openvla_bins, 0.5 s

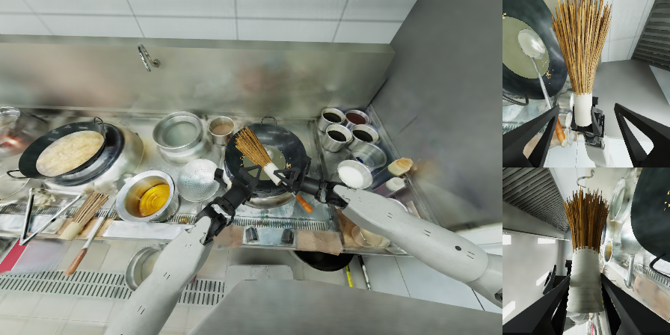R 92 28 579, -93 -30 19, 5 44 90, 44. L 15 28 549, 59 -57 57, 22 -57 -79, 88. Base. Camera 846, 0 -54 -84

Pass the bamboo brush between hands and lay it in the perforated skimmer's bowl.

128 127 126 128 128 128 0 128 128 128 128 128 128 255 128 128 128
